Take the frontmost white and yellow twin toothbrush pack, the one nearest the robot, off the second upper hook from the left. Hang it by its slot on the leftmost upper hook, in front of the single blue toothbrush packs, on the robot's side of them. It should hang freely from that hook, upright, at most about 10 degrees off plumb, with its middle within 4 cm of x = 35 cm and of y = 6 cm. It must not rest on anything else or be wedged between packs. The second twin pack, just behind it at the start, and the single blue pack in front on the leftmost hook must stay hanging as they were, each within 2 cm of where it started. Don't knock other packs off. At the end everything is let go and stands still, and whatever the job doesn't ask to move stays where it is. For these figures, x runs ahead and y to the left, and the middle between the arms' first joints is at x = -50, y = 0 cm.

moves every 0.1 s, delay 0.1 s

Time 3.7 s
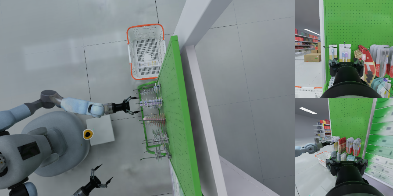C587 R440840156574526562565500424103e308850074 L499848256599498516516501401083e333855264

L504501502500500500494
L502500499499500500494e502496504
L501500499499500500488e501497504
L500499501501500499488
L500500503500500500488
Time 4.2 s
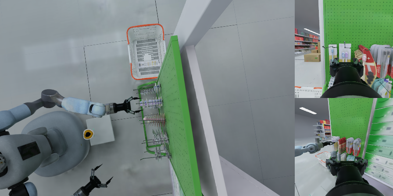C587 R440840156574526562565500424103e308850074 L500848256599498516516500401073e335854265

L500502502500500500488
L500501502500500500488
L499500502500500500488
L499500501500500500489
L500500501500500500494
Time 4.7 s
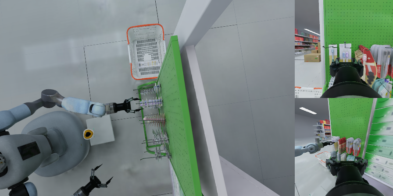C587 R440840156574526562565500424103e308850074 L500849256599498516516500401062e335854265

L500500501500500500494
L499500501500500500494
L499500501500500500504
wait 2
L499497501
L498494500
L496491499
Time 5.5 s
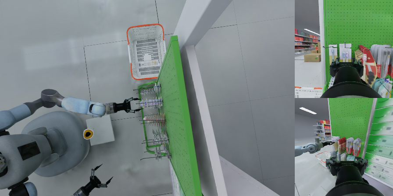C587 R440840156574526562565500424103e308850074 L500848257599498516516501401062e335854265

L494489499e497495511
L496492502e498493513
L498493503
L499494510
L498496515
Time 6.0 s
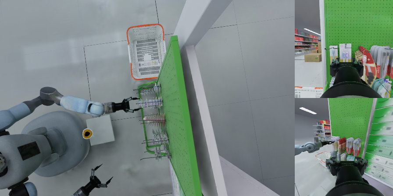C587 R440840156574526562565500424103e308850074 L498846258599499516516501401062e333852269

L498497519
L498498521
L493498517e493494514
L489498512e489496515
L480498502
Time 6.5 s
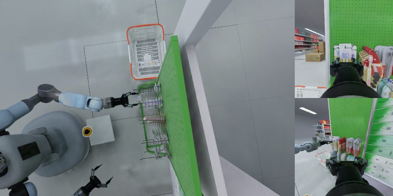C587 R440840156574526562565500424103e308850074 L496847266599499517517500401062e330851274

L472500496
L467506500
L466504505
L473502518
L480501528500499499500
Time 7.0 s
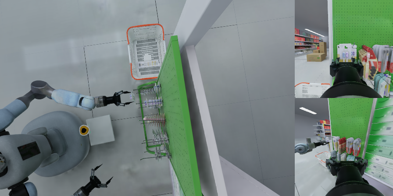C587 R440840156574526562565500424103e308850074 L482849269599498516516501401062e318852280

L487499527
L495500527
L502501531
L503502532
L514500528
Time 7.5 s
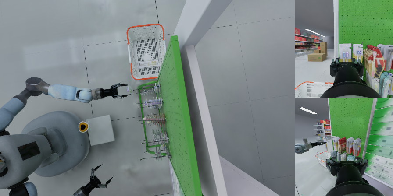C587 R440840156574526562565500424103e308850074 L478850282599498517517501401062e312850285

L526498522
L519497515
L520498508
L525500502
L527498501
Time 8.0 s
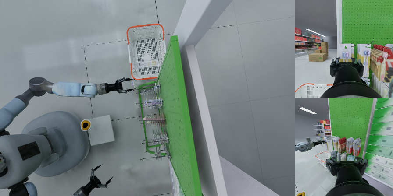C587 R440840156574526562565500424103e308850074 L487850290598498517517501402062e319848284

L516499503
L513500503
L513499501
L514498499
L511498500
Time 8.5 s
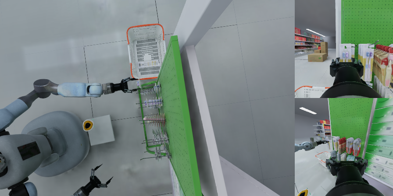C587 R440840156574526562565500424103e308850074 L495850291598498517517500402062e328846281

L509499500
L507499500
L507499500
L508498500
L508498500
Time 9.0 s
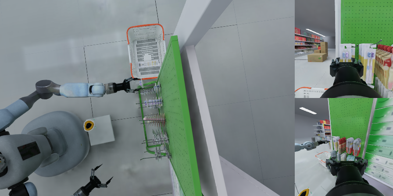C587 R440840156574526562565500424103e308850074 L499850291598498518518500402062e332845279

L505498499
L502499500
hold
L501498499
L501498498
L501498498
L501498499
L501498499
L501498498
L501498498
L501498499
L501498499
L501498498
L501497495
L501496491
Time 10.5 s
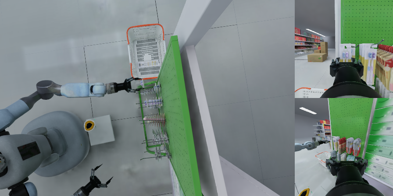C587 R440840156574526562565500424103e308850074 L500850291598498518518501402062e333844279

L502496485
L503497480
L504498479
L503498480
L502498486
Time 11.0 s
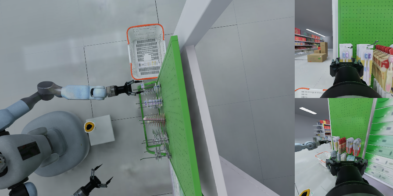C587 R440840156574526562565500424103e308850074 L501849286598498518518501402062e334845277

L502498488
L502499489
L501499490
L501499493
L501499495
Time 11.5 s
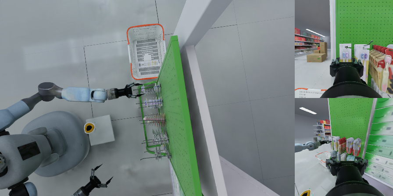C587 R440840156574526562565500424103e308850074 L502849282598498518518501402062e335846276

L501501495e502496503
L501503496e501496503
L500503499
L500504501
L500504501
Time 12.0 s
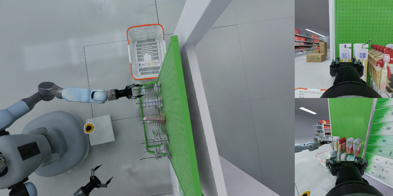C587 R440840156574526562565500424103e308850074 L502850280598498517517501402062e335845276

L500505501
L500503500
L500502499
hold
hold
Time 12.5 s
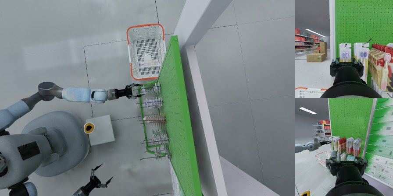C587 R440840156574526562565500424103e308850074 L502851281598498517518501402062e335845276

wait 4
L500500500500500500519
L500500500500500500519
L498500500500500500515
L496500499500500500505
L486500498
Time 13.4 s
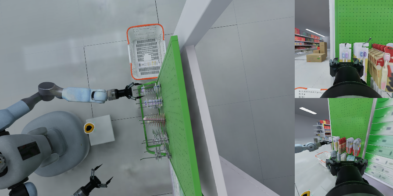C587 R440840156574526562565500424103e308850074 L502851280598497517517501402079e334846277

L478499498
L469500496
L468498494
L471498494
L478497495
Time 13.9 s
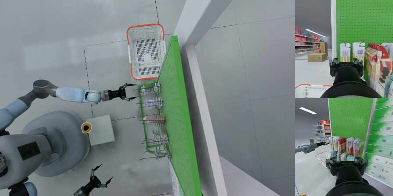C587 R440840156574526562565500424103e308850074 L490852279598498518518501402080e324849281

L482497496
L485497497
L487498498
L489498500
L490499500
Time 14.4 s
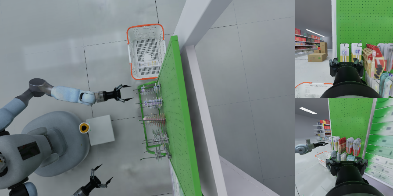C587 R440840156574526562565500424103e308850074 L482852277598497517517501401080e316850283

L491499500
L492499500
L492498500
L494498500
L496498501
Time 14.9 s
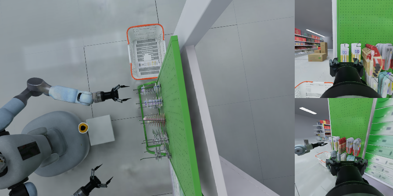C587 R440840156574526562565500424103e308850074 L478852276598497517517501401080e313851284

L498498502
L499499502
hold
hold
hold
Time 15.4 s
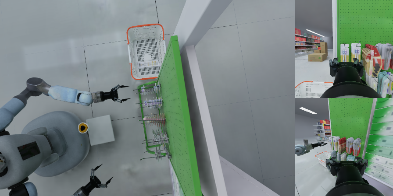C587 R440840156574526562565500424103e308850074 L478852276598497517517501401080e312851285

hold
hold
hold
hold
hold
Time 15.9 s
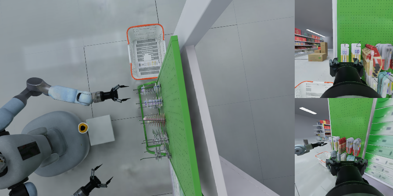C587 R440840156574526562565500424103e308850074 L478852276598497517517501402080e312851285

hold
hold
hold
hold
hold
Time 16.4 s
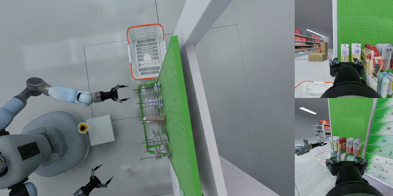C587 R440840156574526562565500424103e308850074 L478851276598497517517501402080e312851285

done
